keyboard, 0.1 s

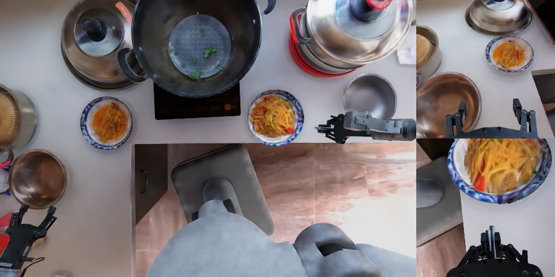R 345 726 26, -64 77 4, 10 3 99, 11. L -486 568 -200, 4 57 82, 100 -1 -5, 70. Camera 770, -4 100 -1, 100 4 0

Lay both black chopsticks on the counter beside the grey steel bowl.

R> f6 x11
